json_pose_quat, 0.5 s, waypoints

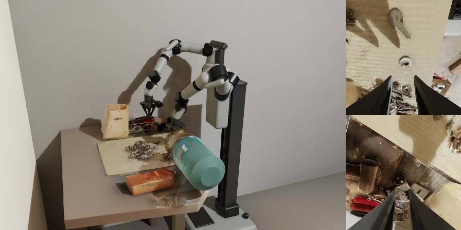R 426 -92 132, 0 1 -100, 88 48 0, 21. L 337 155 55, 1 0 -100, -100 -2 -1, 32. Camera 918 1698 806, -32 -88 -34, -94 34 0
{"right": {"position": [0.426, -0.092, 0.132], "rotation": [0.003, -0.512, -0.859, -0.002], "gripper": 0.021}, "left": {"position": [0.337, 0.155, 0.055], "rotation": [0.003, -0.713, 0.701, -0.005], "gripper": 0.032}}

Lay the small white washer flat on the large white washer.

{"right": {"rotation": [0.003, -0.511, -0.859, -0.002]}, "left": {"position": [0.354, 0.153, 0.062], "rotation": [0.000, -0.708, 0.706, -0.003], "gripper": 0.029}}
